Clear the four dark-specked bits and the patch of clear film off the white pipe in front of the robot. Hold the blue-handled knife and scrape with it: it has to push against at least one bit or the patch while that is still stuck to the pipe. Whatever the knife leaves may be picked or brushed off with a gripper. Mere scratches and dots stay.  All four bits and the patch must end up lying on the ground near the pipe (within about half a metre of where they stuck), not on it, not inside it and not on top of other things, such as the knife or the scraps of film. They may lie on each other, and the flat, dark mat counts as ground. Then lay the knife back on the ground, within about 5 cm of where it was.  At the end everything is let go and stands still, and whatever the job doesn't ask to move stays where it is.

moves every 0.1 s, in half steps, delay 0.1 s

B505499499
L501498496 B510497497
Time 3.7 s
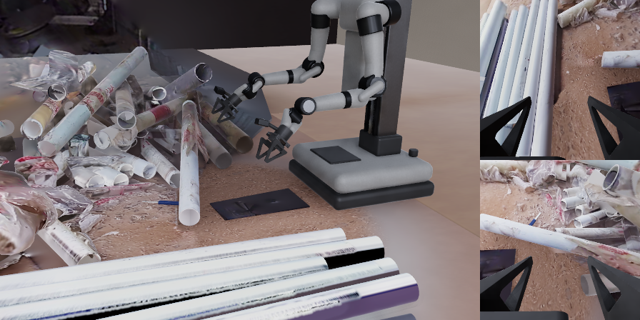C520 R472637776426566487466479591089e585583805 L522641644437569464469520593089e626583693

L501498496 B514496496
B518495496
B519494495
B519494494
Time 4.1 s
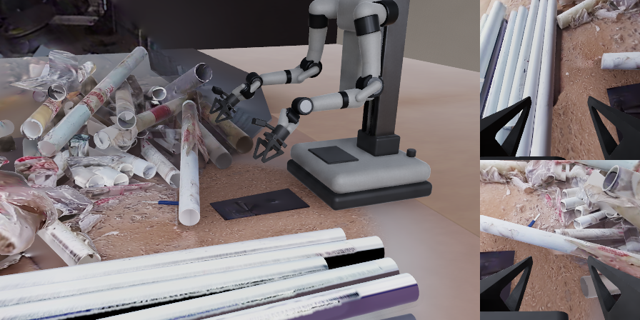C520 R468637776426566488466479592089e582583805 L518641644437569464469520593089e623583692

B519494494
B519494494
B519494494
B519494494
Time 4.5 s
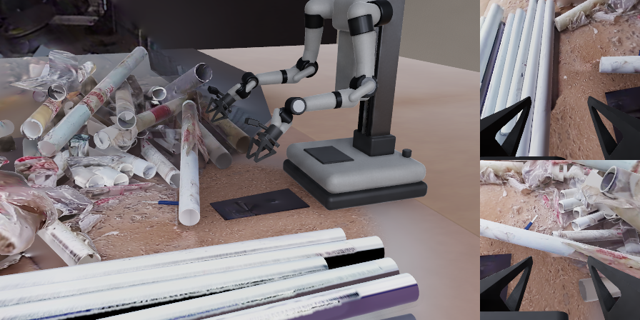C520 R463637778426566489467479592089e577583806 L511641645437569465471520593089e617583692

B519494494
B519494493
B519494493
B519494494
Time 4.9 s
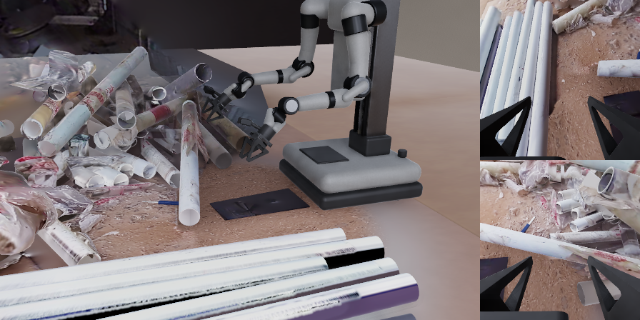C520 R459637780426566489468479592089e573583806 L505641647436569466472520594089e611583692

B519494494
B519494494
B519494494
B519494494
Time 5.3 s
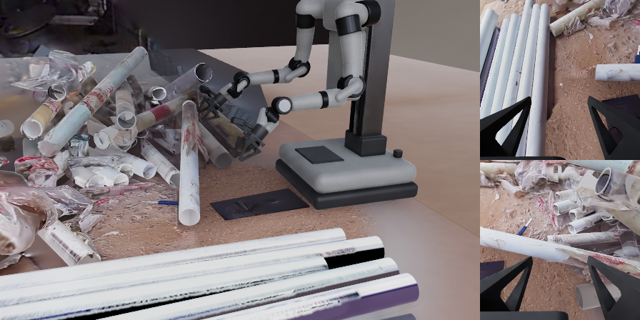C520 R454637781425566490469479593089e568583806 L498641648436569467473520594089e605583692

B519494494
B519494494
B519494494
B519494494
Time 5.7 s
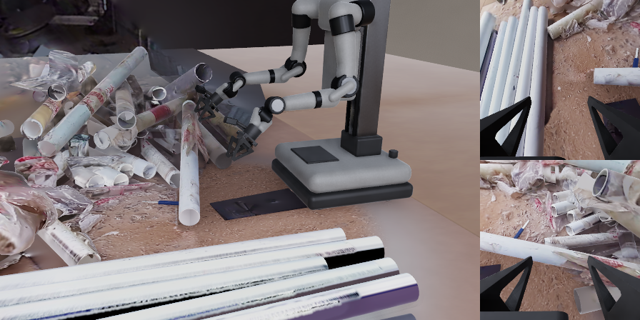C520 R449637783425566491470479593089e564583807 L492641649435569467474520594089e599583692

B519494494
B519494494
B519494494
B519494493
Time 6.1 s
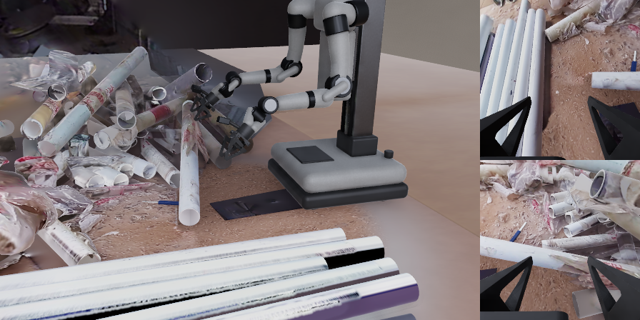C520 R444637785425566492471479593089e560583807 L486641650435569468475520595089e593583692

B519494493
B519494494
B519494494
B520494494
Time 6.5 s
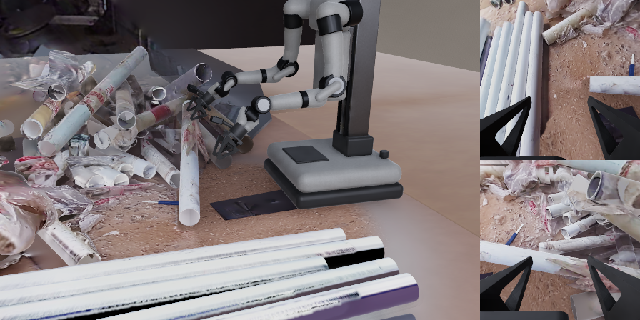C520 R439637787425566493473479594089e555583808 L479641652435569469476520595089e587583692

B520494494
B520494494
B519494494
B519494494
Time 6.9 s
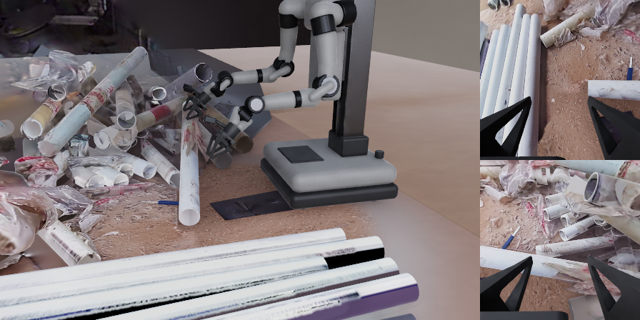C520 R435637789425566494474479594089e550583809 L473641653434569470477520595089e581583692

B519494494
B519494494
B519494494
B519494494
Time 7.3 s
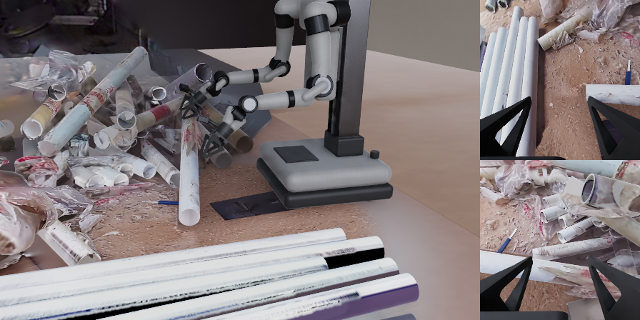C520 R430637791425566495475479594089e546583809 L467641655434569471478520596089e576583693

B519494494
B519494494
B519494493
B519494493
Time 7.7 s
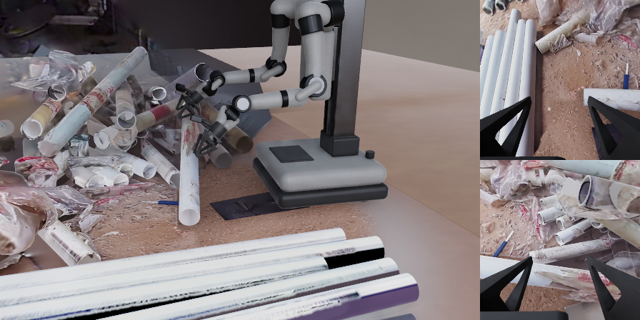C520 R425637793425566496476479595089e542583810 L460641657434569471480520596089e570583693

B519494494
B519494494
B519494494
B519494494
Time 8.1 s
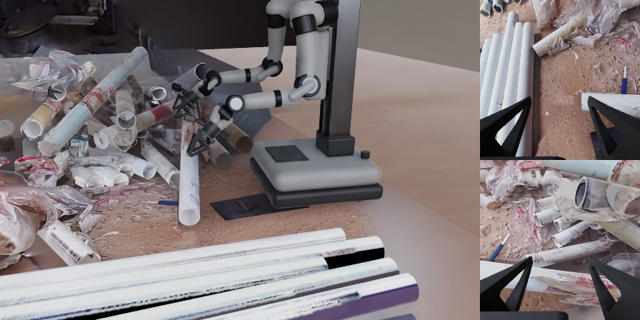C520 R421637795425566497477479595089e537583811 L454641659433569472481520596089e564583694

B519494494
B519494494
B519494494
B520494494
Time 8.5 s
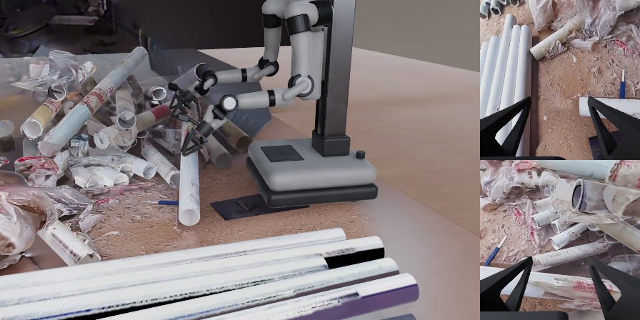C520 R416637798425566497478479595089e533583812 L448641660433569473482520596089e558583694

B520494494
B520494494
B519494494
B519494494
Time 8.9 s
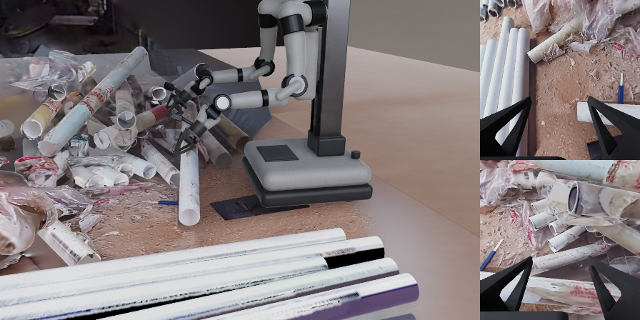C520 R411637800425566498479479596089e528583813 L442641662433569474483520596089e552583695

B519495493
B519495494
B519495494
B519494494
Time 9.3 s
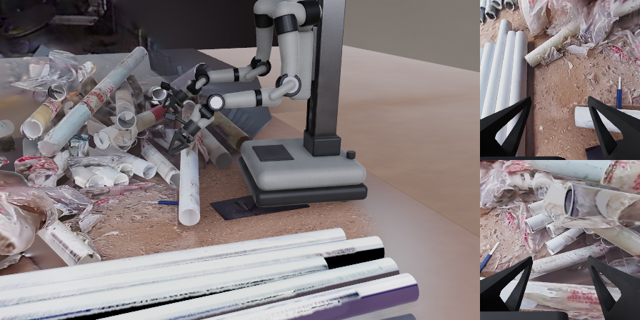C520 R407637802425566499480479596089e524583813 L435641664432569475484520597089e546583695

B519494494
B519494494
B519494494
B519494494
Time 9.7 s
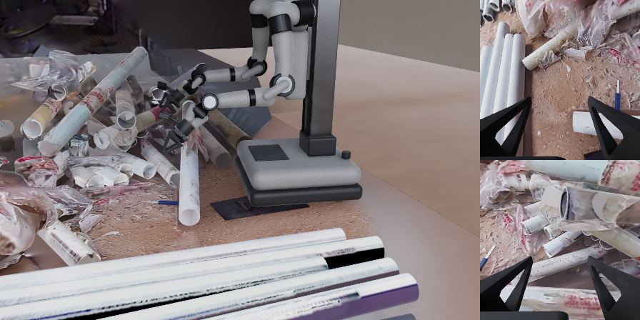C520 R402637805425566500482479596089e519583814 L429641666432569475485520597089e541583696

B519494494
B519494493
B520494493
B520494494
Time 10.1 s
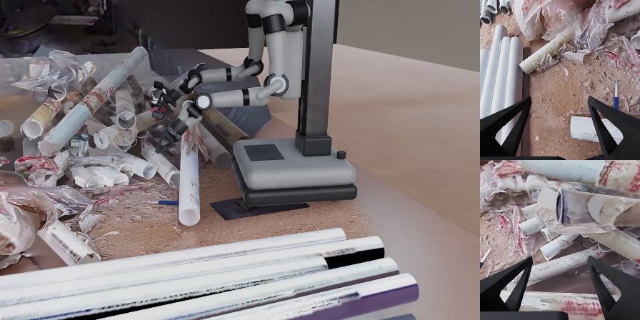C520 R398637807425566501483479596089e516583815 L424641668432569476486520597089e536583697

B520494494
B519494494
B519494494
B519494494
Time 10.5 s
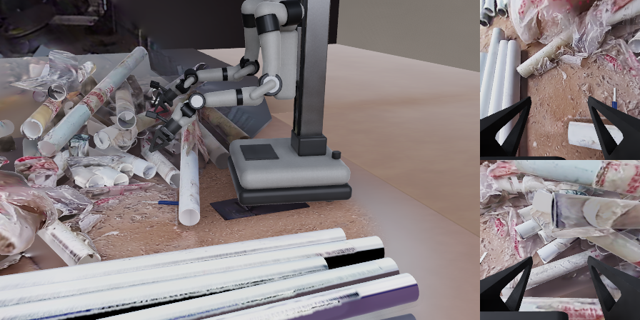C520 R393637810425566502484479596089e510583817 L417641671432569477488520597089e529583698

B519494494
B519495494
B515496495
B510497497
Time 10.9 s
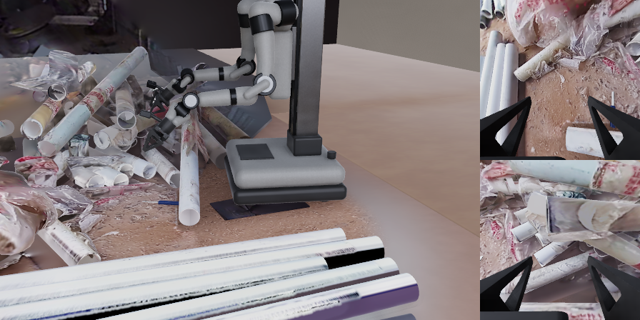C520 R389637812425566503485479597089e507583818 L412641673431569478489520597089e524583699

B505498498
hold
hold
hold
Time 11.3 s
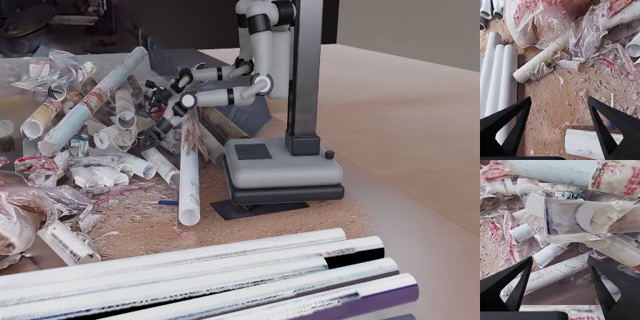C520 R388637813425566503485479597089e505583818 L410641673431569478489520597089e521583699

hold
L501520520503500492495
L503540539506500483495
L501550553509500479488
L496548562511500479491
L495542554509500481495
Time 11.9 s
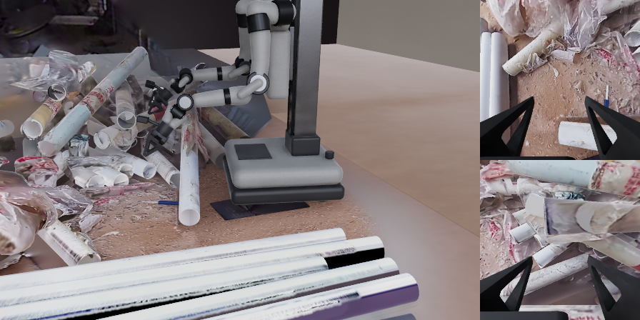C520 R388637813425566503485479597089e505583818 L411650681442579482491516598075e516582702

L495542552509500481491
L497544556509500481491e448484540
L496544558509500481500e446480541
L495546566513500481492
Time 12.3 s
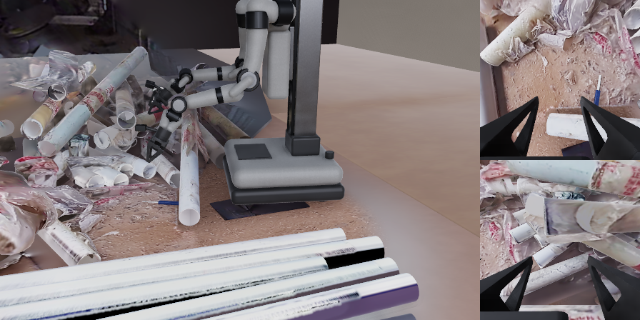C520 R388637813425566503485479597089e505583818 L412661692454588486494512599066e506578708

L494544558511500481492
L490540557510502483500
L488540561510502487494
L486536573511504491494
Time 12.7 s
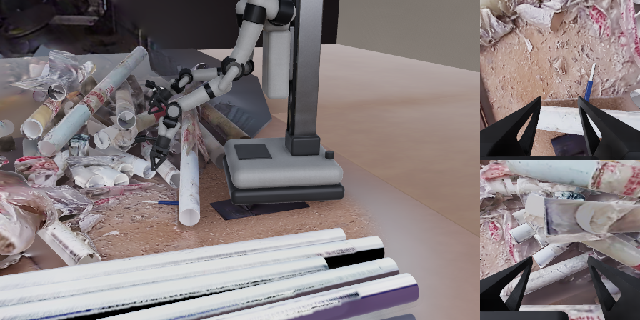C520 R388636812425566503485479597089e506585818 L415671698468594490493508599055e493571714

R500504500 L480528562509504495500
R503514504 L496544548507502491500e488542531
R505508505 L507558539505502493500e494552529
R500494502 L500546528505500495500
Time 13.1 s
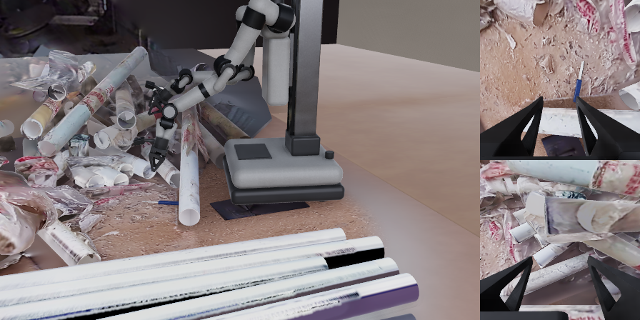C520 R388638812425566503485479597089e506592820 L413677707471596495495504600052e488573720

R498492500 L499552536505500495500e495548524
R500494500 L499554538504502499500e497550526
R500490500 L494540531504502499500
R500490500 L496546534504500499494
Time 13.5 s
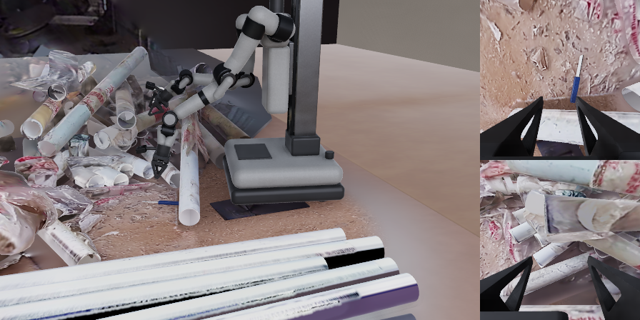C520 R388639813425566503485479597089e506600821 L415686712475597497495502600052e487581723

R500488500 L500560532504500501494
R498488498 L502568534
R500494498 L506576531
R502496498 L504570529500500502500
